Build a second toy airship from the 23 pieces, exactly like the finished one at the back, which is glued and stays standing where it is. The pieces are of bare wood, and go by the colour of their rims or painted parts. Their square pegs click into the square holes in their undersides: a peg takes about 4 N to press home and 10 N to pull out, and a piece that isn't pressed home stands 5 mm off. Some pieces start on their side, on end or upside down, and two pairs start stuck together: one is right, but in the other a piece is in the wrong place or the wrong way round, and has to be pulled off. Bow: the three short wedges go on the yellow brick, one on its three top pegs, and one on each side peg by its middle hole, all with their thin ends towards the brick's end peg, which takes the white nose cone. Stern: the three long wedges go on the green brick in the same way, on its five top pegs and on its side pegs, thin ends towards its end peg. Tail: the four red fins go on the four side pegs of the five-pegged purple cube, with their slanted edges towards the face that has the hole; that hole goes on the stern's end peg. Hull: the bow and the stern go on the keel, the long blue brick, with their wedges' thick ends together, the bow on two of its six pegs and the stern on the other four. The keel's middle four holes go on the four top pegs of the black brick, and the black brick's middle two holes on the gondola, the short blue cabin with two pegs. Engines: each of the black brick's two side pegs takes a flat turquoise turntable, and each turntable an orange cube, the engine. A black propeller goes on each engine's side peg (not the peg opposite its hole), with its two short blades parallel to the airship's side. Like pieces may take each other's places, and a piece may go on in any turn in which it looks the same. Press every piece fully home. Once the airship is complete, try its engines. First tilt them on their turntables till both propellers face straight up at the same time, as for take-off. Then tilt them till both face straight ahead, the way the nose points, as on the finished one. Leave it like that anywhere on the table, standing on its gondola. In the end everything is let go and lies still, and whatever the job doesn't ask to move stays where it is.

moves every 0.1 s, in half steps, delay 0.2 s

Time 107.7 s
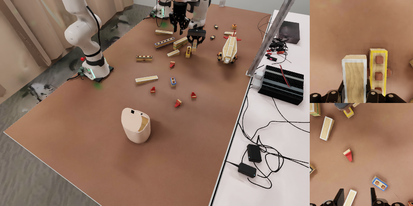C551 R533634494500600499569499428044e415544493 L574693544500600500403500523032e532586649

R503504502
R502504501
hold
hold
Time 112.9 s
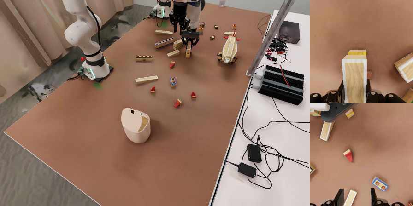C551 R533634494500600499569499428044e416544493 L564699546501600499403501524032e528583650

L500502497
L498504499
L500504500
L500504500
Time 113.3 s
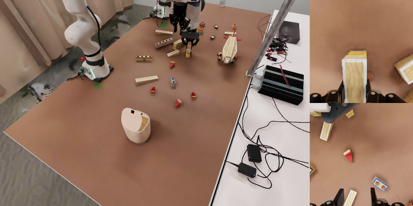C551 R533634494500600499569499428044e416544493 L564699546501600499403501524032e528583650

L498508499
L498512499
L498510499
L498508499
L497504500
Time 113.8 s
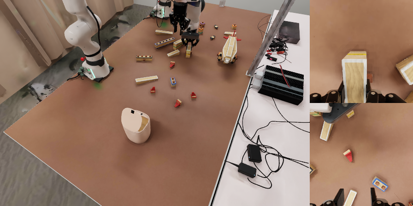C551 R533634494500600499569499428044e416544493 L564700546501600499403501524032e528584649

L497504500
L497504500
L497504500
L497504500
L497502500
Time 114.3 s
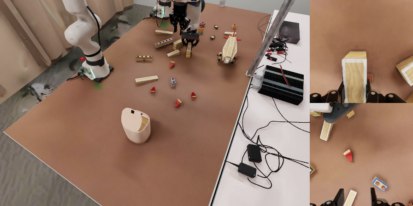C551 R533634494500600499569499428044e416544493 L564701546501600499403501524032e528584649

L497502500
L497502500
L497502500
L497502500
L497502500
L497510500
L499520502499498502490
L498526503
L498534506
L498538509
L497544510503498500490
L499548512
L498550513
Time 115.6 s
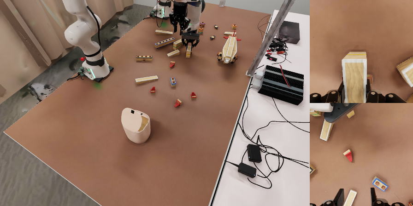C551 R533634494500600499569499428044e416544493 L564701545500600499403500524032e529584649

L498548513
L498552516
L498552516
L498552516
L498552516
L498552516
L499540512
L498530509
L499518504500498500490
L499508502
L499508502
L499508502
L499508502
L499508502
L499508502
L499508502
L499508502
L499508502
L499508502
L499508502
L499508502
L499508502
L499508502
L499504502
L500500500
L500500500500500500514
L500500500500500500513
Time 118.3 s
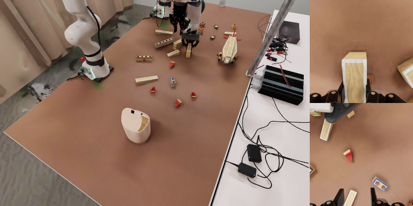C551 R533634494500600499569499428044e416544493 L564702545500600499403500524032e529585649

L500500500500500500513
L500500500500500500507
L502496501
L504490501
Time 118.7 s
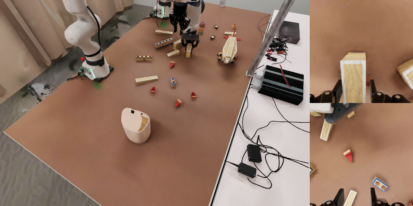C551 R533634494500600499569499428044e416544493 L564703545500600499403500524045e529585649

L503490500
L502490501
L502490501
L500492503
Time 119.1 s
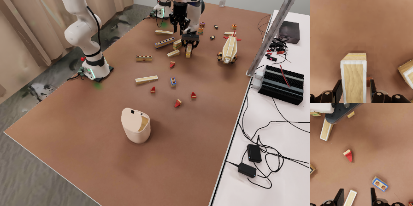C551 R533634494500600499569499428044e416544493 L564703545500600498403500524045e529585649

L499494504
L499494504
L501496506
L500484507
